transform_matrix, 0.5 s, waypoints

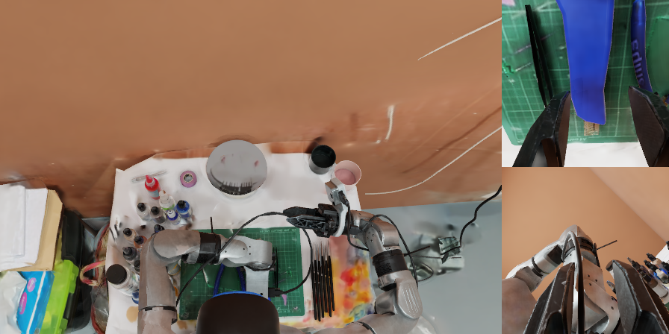R 272 -93 251, 6 96 29, 65 18 -74, 26. L 206 -27 44, 2 0 -100, 2 100 1, 40. Camera 14 -6 1121, 39 -1 -92, -2 -100 0
right matrix: 0.756 0.651 0.062 0.272 -0.233 0.179 0.956 -0.093 0.611 -0.738 0.287 0.251; gripper: 0.026
left matrix: -1.000 0.025 0.015 0.206 0.025 1.000 0.005 -0.027 -0.015 0.005 -1.000 0.044; gripper: 0.040

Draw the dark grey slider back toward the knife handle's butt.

right matrix: 0.756 0.652 0.062 0.272 -0.233 0.180 0.956 -0.093 0.612 -0.737 0.288 0.251
left matrix: -1.000 0.028 0.002 0.237 0.028 1.000 0.004 0.042 -0.002 0.004 -1.000 0.121
